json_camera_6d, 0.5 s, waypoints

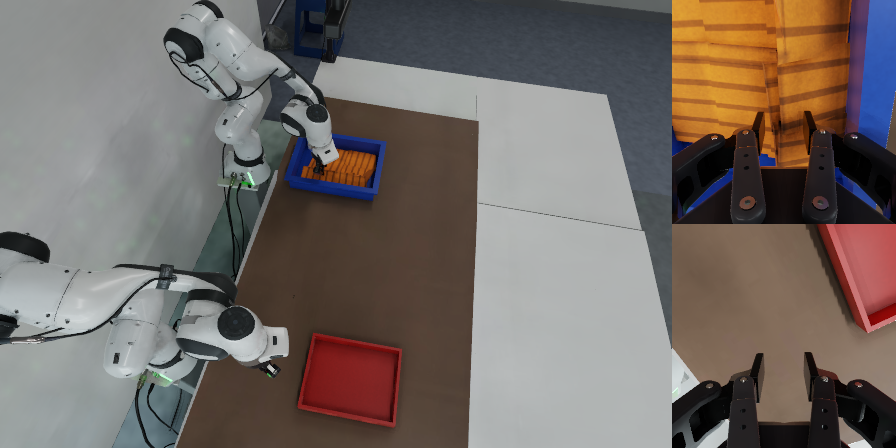R -199 380 1064, 0 54 84, 79 52 -33, 37. L -53 -220 1565, 2 38 92, -28 89 -36, 38. Camera 1270, 1 -54 -84
{"right": {"position": [-0.199, 0.380, 1.064], "rotation": [0.615, -0.664, 0.426, 0.789, 0.520, -0.328], "gripper": 0.037}, "left": {"position": [-0.053, -0.220, 1.565], "rotation": [0.959, 0.255, -0.126, -0.283, 0.889, -0.361], "gripper": 0.038}}

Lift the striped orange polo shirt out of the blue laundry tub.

{"right": {"position": [-0.199, 0.380, 1.064], "rotation": [0.615, -0.664, 0.426, 0.789, 0.520, -0.328], "gripper": 0.037}, "left": {"position": [-0.047, -0.217, 1.573], "rotation": [0.962, 0.243, -0.121, -0.270, 0.904, -0.332], "gripper": 0.000}}
